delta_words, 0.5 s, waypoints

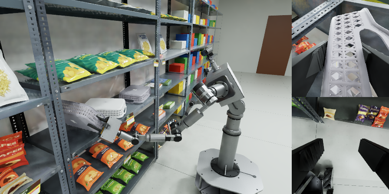R 432 1039 1892, -29 95 15, 38 -3 92, 72. L -313 481 913, -83 -54 -10, 31 -60 73, 49. Base. Head 26 32. Camera 615, 0 34 94, 100 0 0

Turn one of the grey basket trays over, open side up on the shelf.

R right 0 tipaway 0 L left 17 down 59 near 28 tipaway 28 cw 10 tipright 16 close 43 B500500500 E500500
